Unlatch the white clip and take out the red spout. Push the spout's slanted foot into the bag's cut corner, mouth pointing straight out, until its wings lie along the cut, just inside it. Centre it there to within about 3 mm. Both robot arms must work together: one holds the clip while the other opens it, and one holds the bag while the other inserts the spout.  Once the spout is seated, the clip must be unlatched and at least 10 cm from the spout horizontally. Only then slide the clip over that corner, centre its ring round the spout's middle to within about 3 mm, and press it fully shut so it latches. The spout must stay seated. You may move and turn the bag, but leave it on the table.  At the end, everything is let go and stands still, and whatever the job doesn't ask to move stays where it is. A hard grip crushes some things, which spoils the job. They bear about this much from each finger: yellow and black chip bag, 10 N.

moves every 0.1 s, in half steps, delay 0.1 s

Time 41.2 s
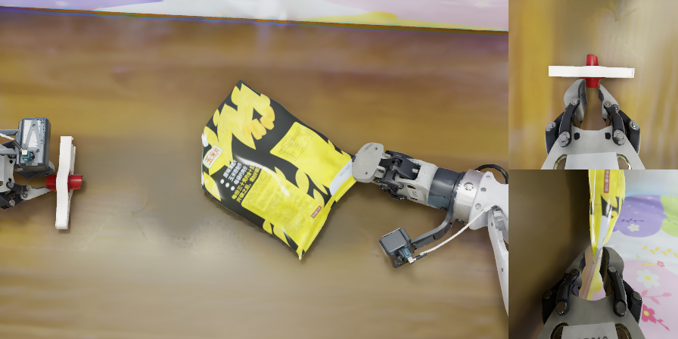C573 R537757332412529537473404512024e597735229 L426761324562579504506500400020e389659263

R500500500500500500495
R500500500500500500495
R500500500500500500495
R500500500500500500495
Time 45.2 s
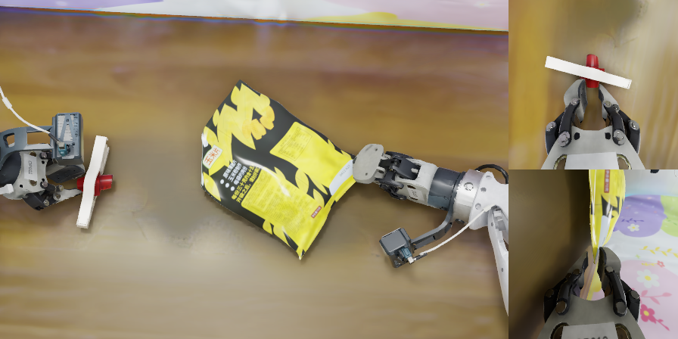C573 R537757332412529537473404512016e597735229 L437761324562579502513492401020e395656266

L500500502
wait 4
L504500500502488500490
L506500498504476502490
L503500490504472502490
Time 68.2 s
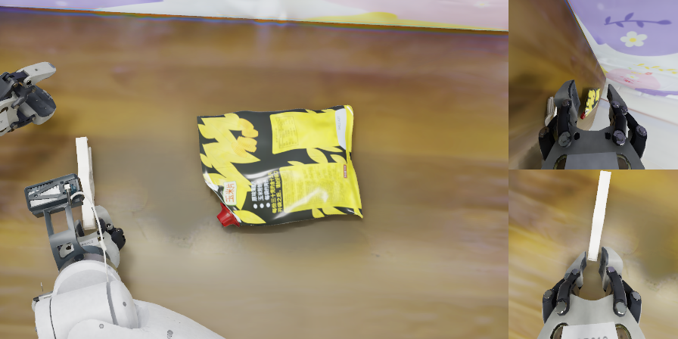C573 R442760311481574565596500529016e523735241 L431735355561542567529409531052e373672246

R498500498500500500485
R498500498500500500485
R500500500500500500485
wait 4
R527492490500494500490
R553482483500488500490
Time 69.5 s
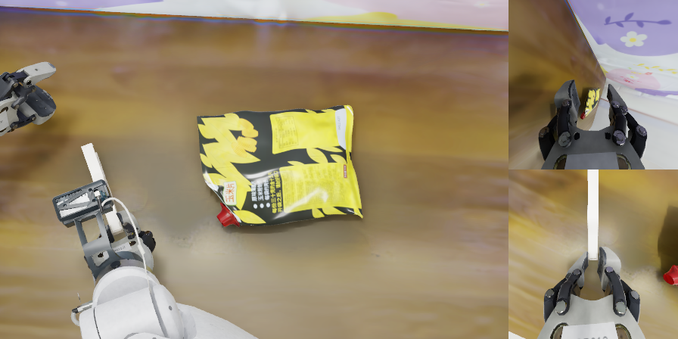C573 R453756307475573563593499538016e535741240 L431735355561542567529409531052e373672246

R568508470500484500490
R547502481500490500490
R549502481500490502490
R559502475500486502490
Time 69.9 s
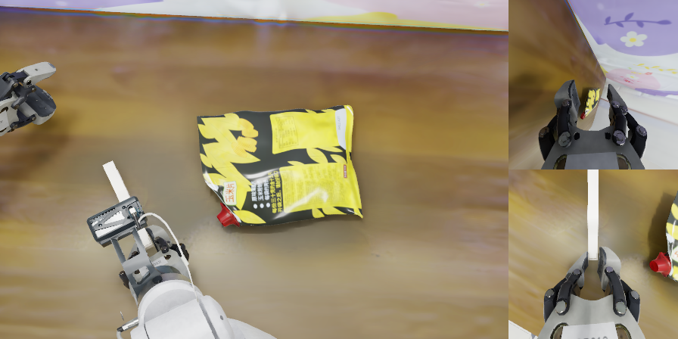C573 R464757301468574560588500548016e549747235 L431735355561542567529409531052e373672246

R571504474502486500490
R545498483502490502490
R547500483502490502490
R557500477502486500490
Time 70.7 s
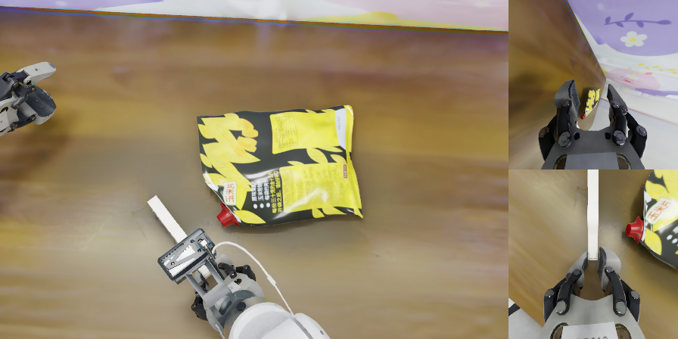C573 R485759292457573553578500562016e573749226 L431735355561542567529409531052e373672246

R531498510502498500490e545482511
R525498509
R514498505
R510498507
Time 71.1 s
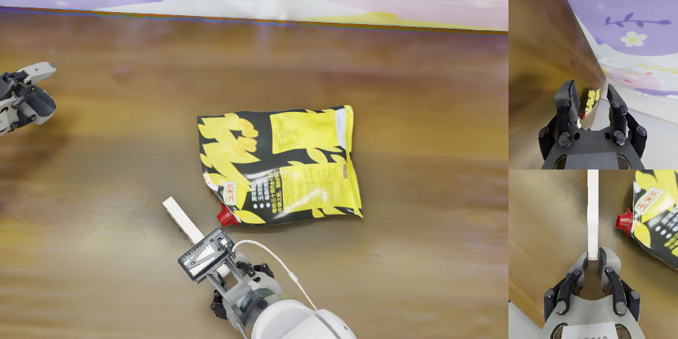C573 R490759293457573553578500563016e580746227 L431735355561542567529409531052e373672246

R511498509e523484515
R513498511e527482516
R513498513
R511498511
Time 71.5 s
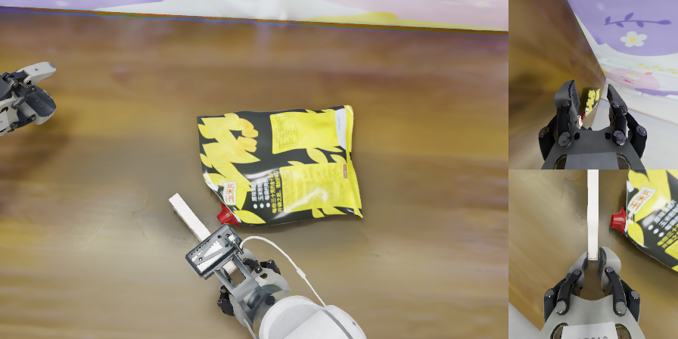C573 R492759295457573553578500563016e583744228 L431735355561542567529409531052e373672246

R507498510
R504498506e508492508
Re508492506
hold
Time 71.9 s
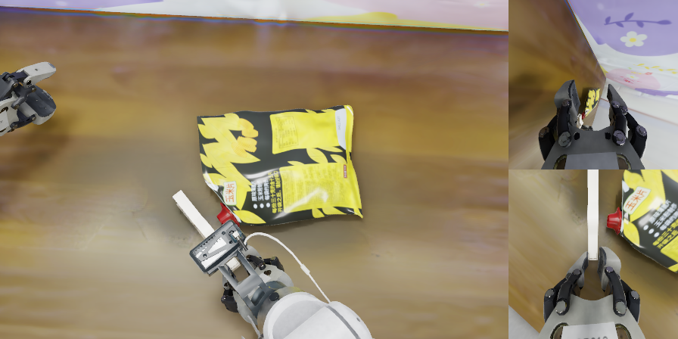C573 R493759296457573553578500563016e584743229 L431735355561542567529409531052e373672246

hold
hold
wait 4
R510500505500502500490
R521498509498504502490
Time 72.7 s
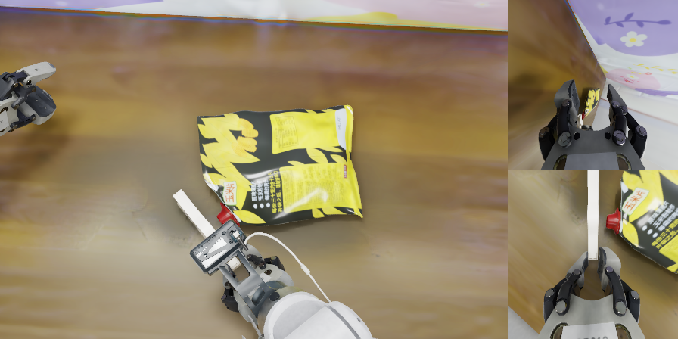C573 R493759296457572554578500563016e585743229 L431735355561542567529409531052e373672246

R523498515
R521498515
R521500515e525482509
R521502517e527478510
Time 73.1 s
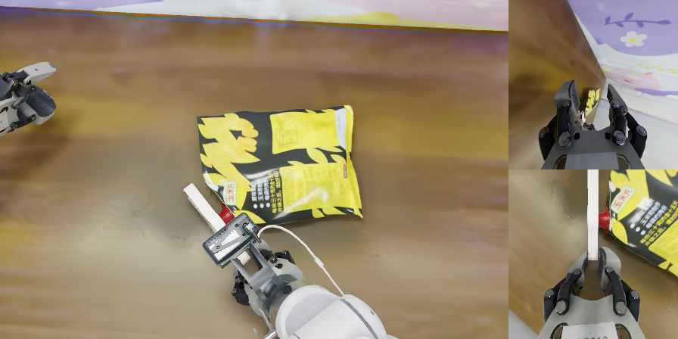C573 R497759298456572553578502562016e588742229 L431735355561542567529409531052e373672246

R521500519
R517500513
R515500511
R513502511
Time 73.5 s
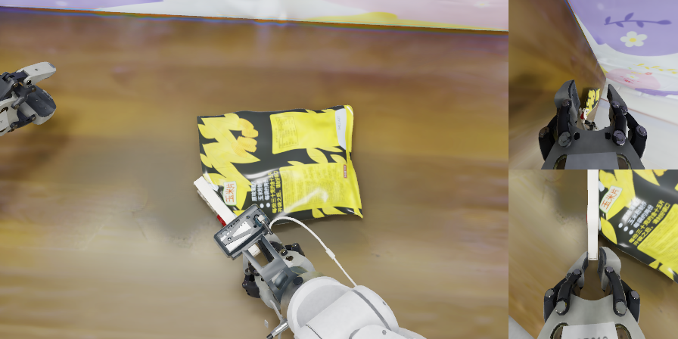C573 R500758301457572554578501562016e592739230 L431735355561542567529409531052e373672246

R513502511e514486507
R513500511e517484509
R511500509
R504502506
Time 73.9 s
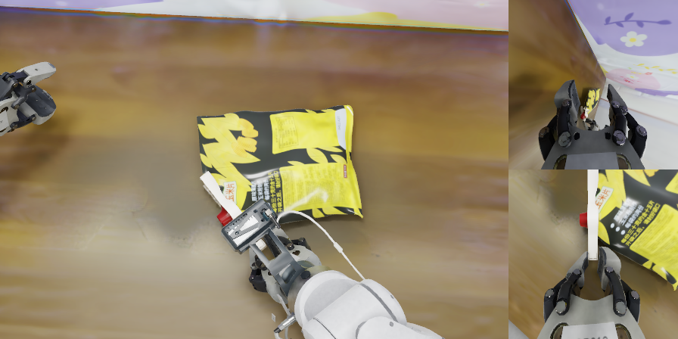C573 R502758302457572554579501562016e594737230 L431735355561542567529409531052e373672246

R502502502
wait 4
R500500502504502504490 L521504477502502500500
R500502502508502506490 L539510454502504498500
R500506500508500506490 L551514439502508496500
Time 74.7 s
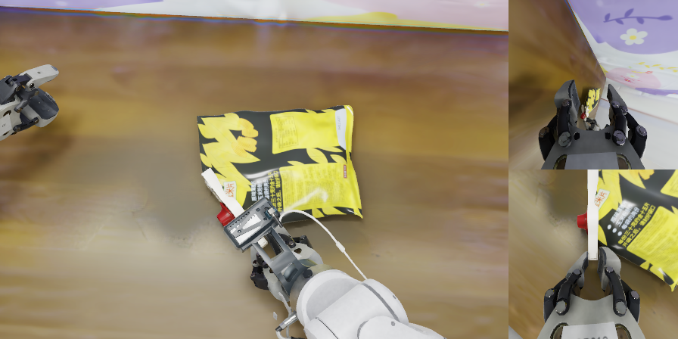C573 R502758303456570556579501561016e594737229 L433735353562542567529409530052e372672245

R500504498504500504490 L532512460502506496500
R500502498504500506490 L532514460
R498500502508500508490 L539514452502504498500
R500506500508500506490 L550516437502508496500
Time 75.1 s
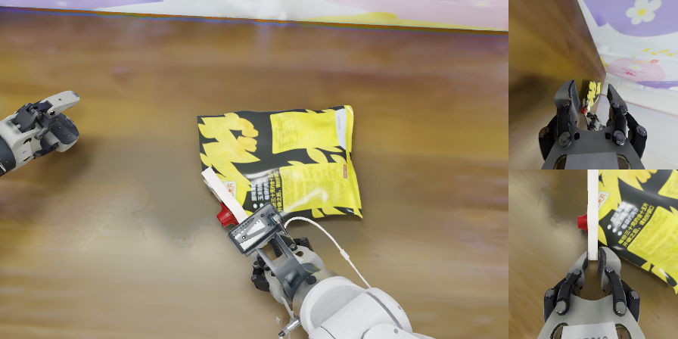C573 R502759303453566559579501561016e596738226 L441737344565539566528408527052e371672242

R500504500504500504490 L532512458500506496500
L532512458500506496500
L539512452504506498500
L549518439502506496500e493516484
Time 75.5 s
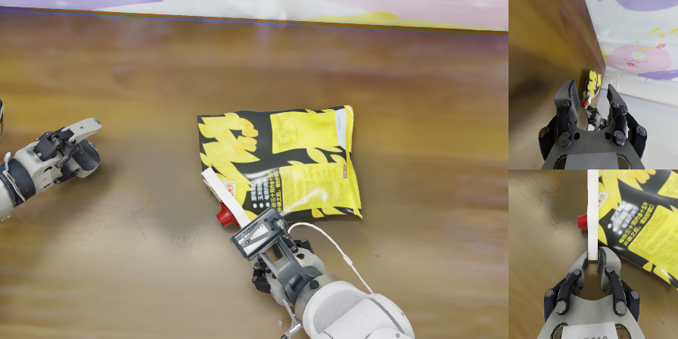C573 R502759304452563561579501562016e597738224 L449740334569536563527407524052e369674240

L534512458e493516488
L532510460502504496500
L539510452504506498500
L549516439502508496500
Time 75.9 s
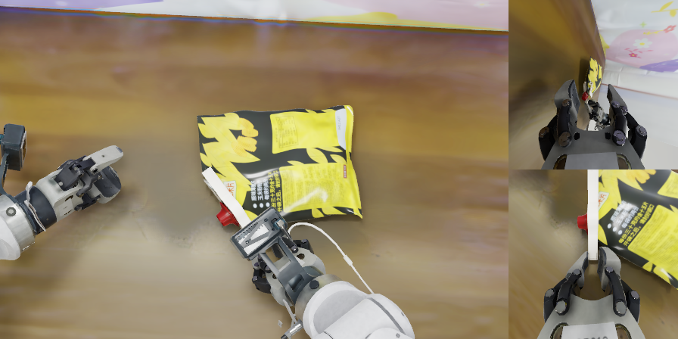C573 R502759304452563561579501562016e597738224 L457742325572533562526406521052e369676238

L532512458
L536516464500504498500
L548520461502504498500
L557524453502508496500
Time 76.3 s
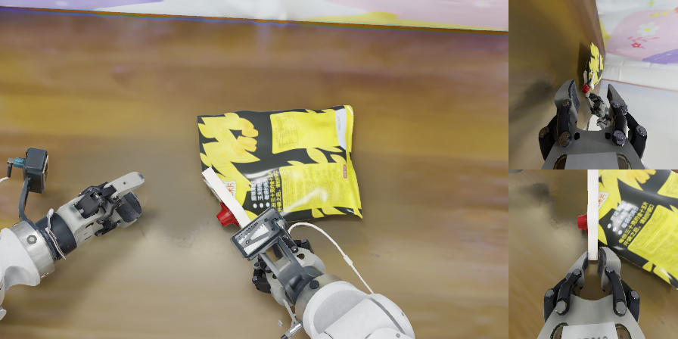C573 R502759304452563561579501562016e597738224 L465745317574531560524405518052e370677239

L536518468500506498500
L526522493
L525524511
L525524513e515526523
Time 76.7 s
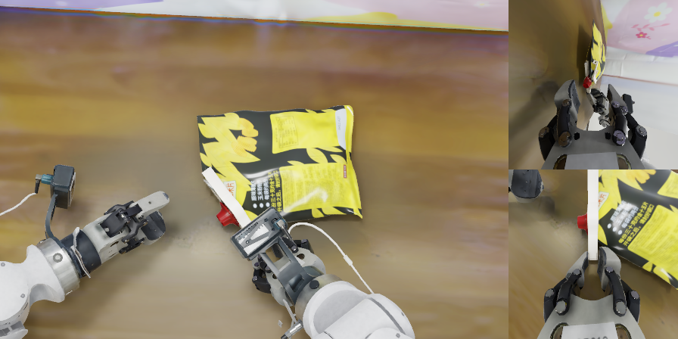C573 R502759304452563561579501562016e597738224 L472749314576530558524405518052e372680244

L519518513e513522515
L513516511
L510514507
L508510508
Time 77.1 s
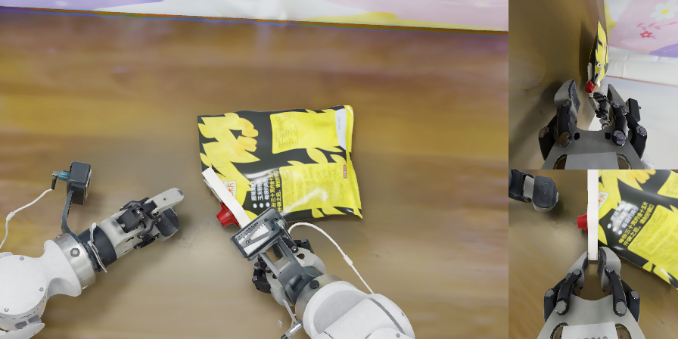C573 R502759304452563561579501562016e597738224 L475752317576530558524405518052e375684247

L510510507
L510508507
L508510508
L504506506
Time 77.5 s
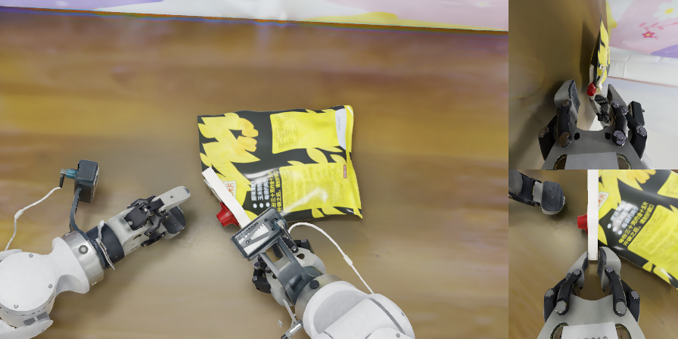C573 R502759304452563561579501562016e597738224 L477753318576530558524405518052e376685249

L502504502
hold
hold
hold
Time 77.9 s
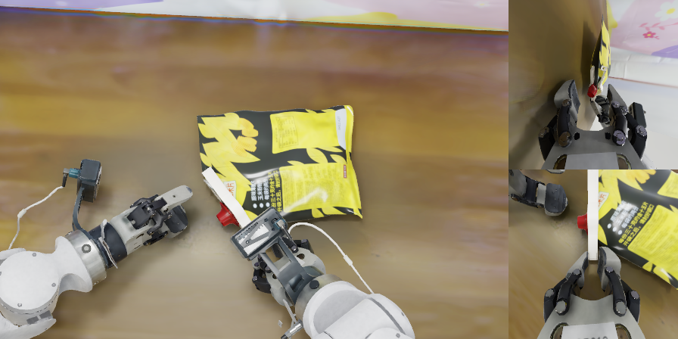C573 R502759304452563561579501562016e597738224 L477754318576530558524405518052e377685250

hold
L511500511
L523500521
L517498513
L515500511
L515500515
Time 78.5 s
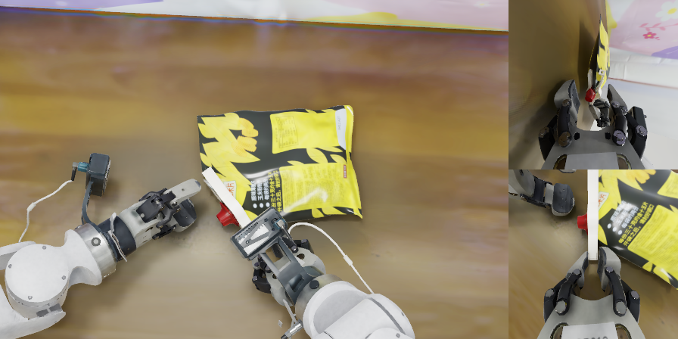C573 R502759304452563561579501562016e597738224 L481754321576530558524405518052e379686253

L519498517
L511500511
L508500508
L508500508
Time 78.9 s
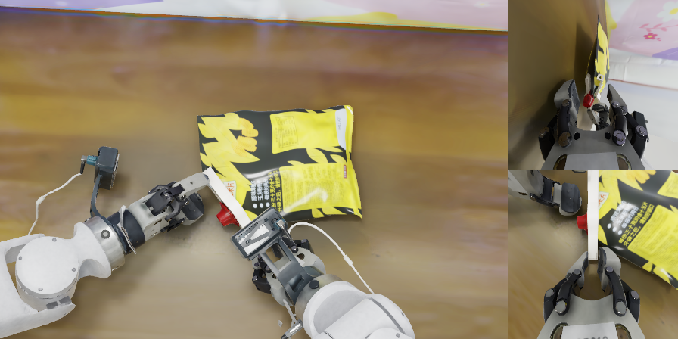C573 R502759304452563561579501562016e597738224 L483754323576530558524405518052e381687255

L511500509
L511500511
L511500511
L506500508
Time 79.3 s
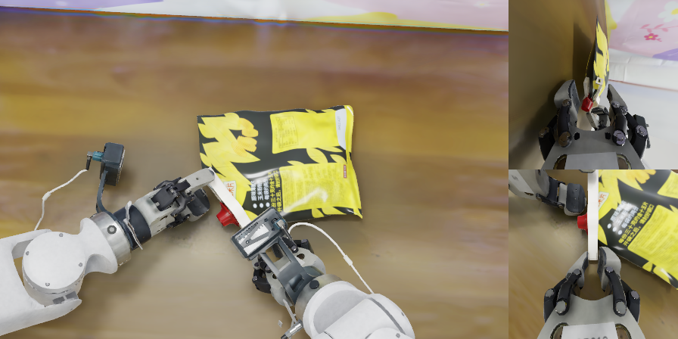C573 R502759304452563561579501562016e597738224 L486754325576530558524405518052e383688257

L502500504
hold
hold
hold
L500504500500500500460
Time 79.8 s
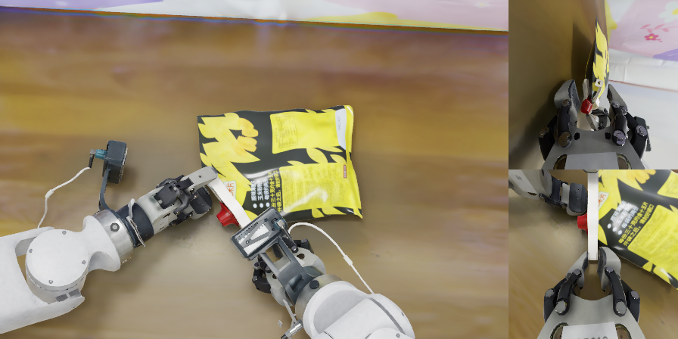C573 R502759304452563561579501562016e597738224 L486754325576530558524405518052e383688257

L500508500500500500460
L500512500500500500466
L502512500500502498484
L502506498500500498494
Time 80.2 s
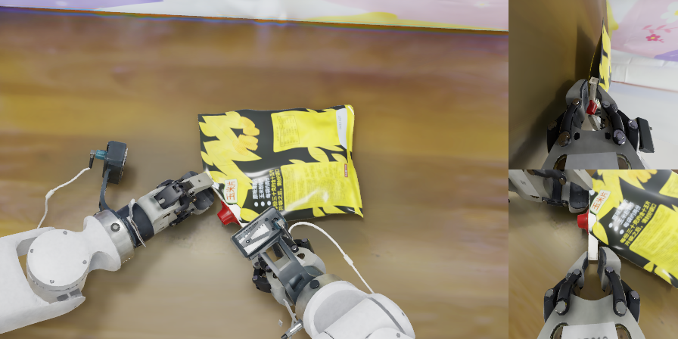C573 R502759304452563561579501561016e597738224 L486756325576530558524405518013e384689258

L500504498500500500495
L500502498500500500495
hold
hold
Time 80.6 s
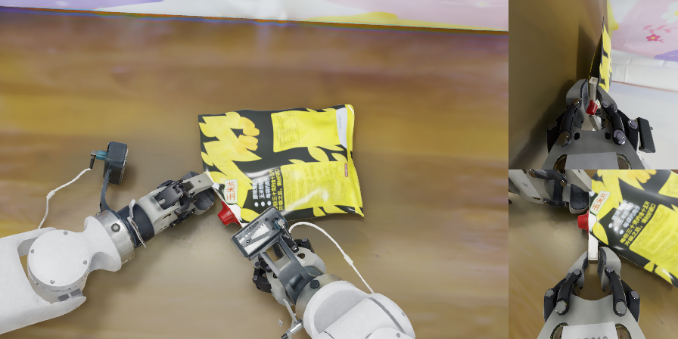C573 R502759304452563561579501561016e597738224 L486756325576530558524405518012e384689258

R500500498500500500514 L502500498500500500517
R500500498500500500513 L502500498500500500517
R500500498500500500511 L502500498500500500513
hold
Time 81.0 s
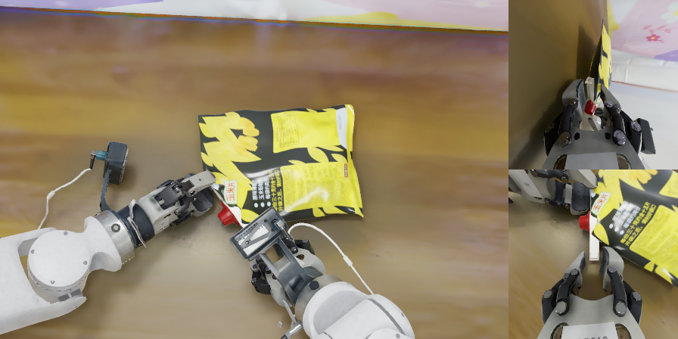C573 R502759303451563561579501562027e597738224 L486756325576530558524405518028e384689258

hold
hold
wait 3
R511482487 L485500489
R521464475 L471500480
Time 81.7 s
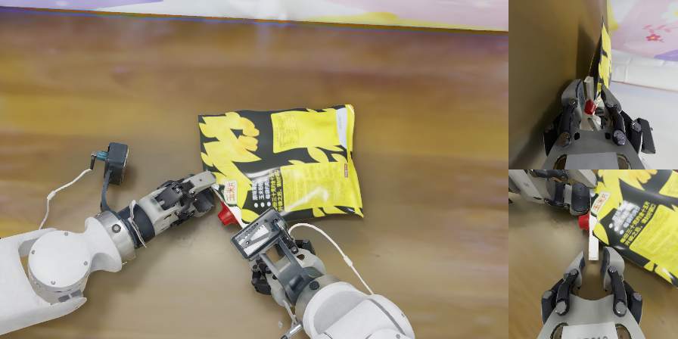C573 R503758302452563561579501561027e598737224 L486756324576530558524405518028e383689257

R515442481 L465492478
R506434494 L471482480
R500432504 L477476483
R498444504 L481480487
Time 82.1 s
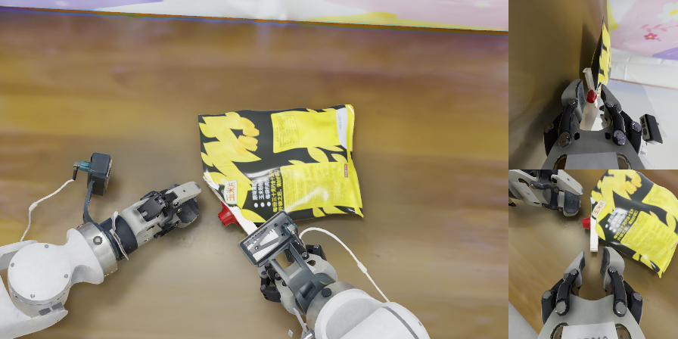C573 R505749300452563561579501561027e600735225 L480755321576530558524405518028e379687253

R498470502 L485478489
R500488500 L488476493
R500498500 L490474495
L492478494
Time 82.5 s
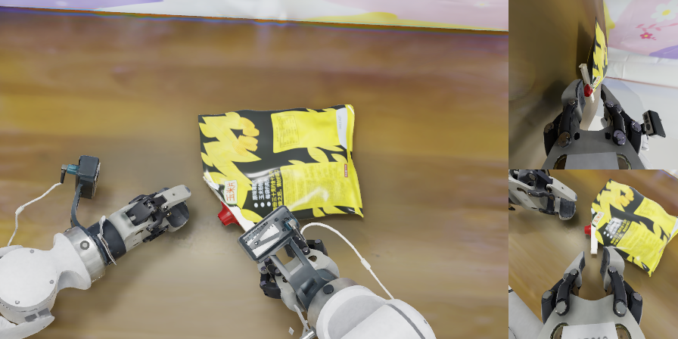C573 R505743300451562561579501562027e599734227 L477750318576530558524405518028e376684249

L494482496
L494484498
L494484498
L492484498
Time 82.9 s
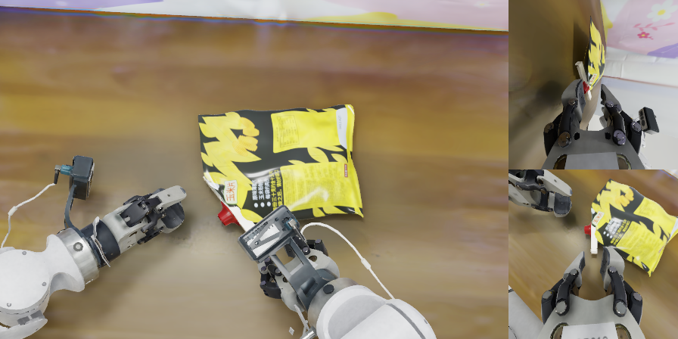C573 R505743300452563561579501561027e599734227 L476747317576530558524405518028e374682247

L494486498
Re506492506 L496490500
Re506492506 L498494500
L498496502
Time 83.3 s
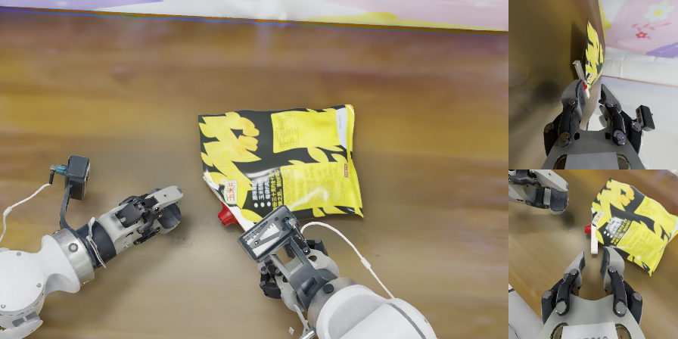C573 R505743300452563561579501562027e600734228 L475746317576530558524405518028e373681245

hold
hold
hold
hold
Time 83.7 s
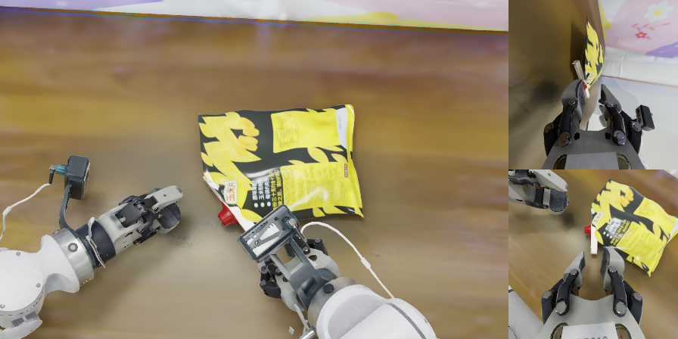C573 R505743300452563561579501562027e600733228 L475746317576530558524405518028e373681245

hold
hold
hold
hold
